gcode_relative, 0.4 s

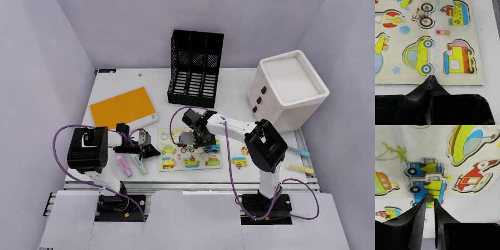R 262 -84 46, 10 -2 -99, 99 14 10, 12. L 225 163 24, 6 -96 -29, -99 -9 11, 0. Camera -169 9 957, 51 2 -86, 0 -100 -2

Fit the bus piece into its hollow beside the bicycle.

T1 G91 G1 X-1.9 Y0.4 Z-10.7 A0.1 B0.0 C0.3 S0.0
T2 G91 G1 X0.3 Y0.5 Z0.1 A0.4 B0.0 C0.3 S0.0
